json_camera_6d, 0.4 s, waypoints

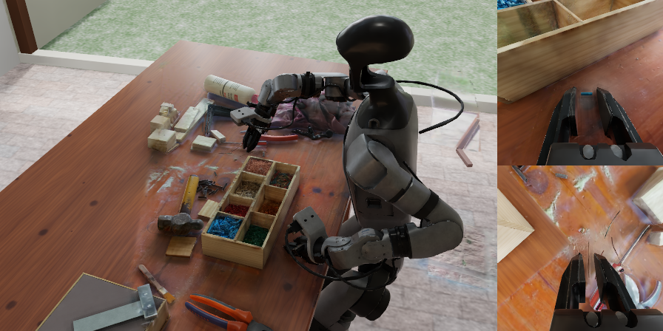R -3 -52 1432, -39 86 33, -50 -50 70, 14. L 99 179 1151, -54 3 84, 77 -38 51, 25. Camera 837, 0 -80 -59
{"right": {"position": [-0.003, -0.052, 1.432], "rotation": [-0.771, -0.112, -0.627, -0.500, -0.504, 0.705], "gripper": 0.014}, "left": {"position": [0.099, 0.179, 1.151], "rotation": [-0.333, -0.925, -0.183, 0.775, -0.379, 0.506], "gripper": 0.025}}

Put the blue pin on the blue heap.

{"right": {"position": [-0.003, -0.052, 1.432], "rotation": [-0.771, -0.113, -0.627, -0.500, -0.503, 0.705], "gripper": 0.013}, "left": {"position": [0.100, 0.182, 1.152], "rotation": [-0.339, -0.924, -0.177, 0.777, -0.381, 0.501], "gripper": 0.004}}
